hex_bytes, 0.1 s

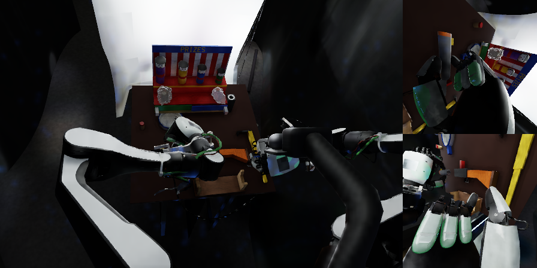R 279 717 414, -11 98 17, 86 1 51, 23, tips 46 96 68, 47 48 72, 21 76 6, 35 73 -11, 48 72 -25. L 16 754 420, -5 100 0, -15 -1 99, 21, tips 32 -93 72, 31 -46 74, 20 -73 13, 36 -71 1, 49 -73 -16. Camera 800, 11 83 55, 99 -13 0

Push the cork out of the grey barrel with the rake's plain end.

79982281C7EC81A8AAAF18008008008008008008008008008008008008008008008048007FF800800800FFF800800800800800800800800800800800800800800800
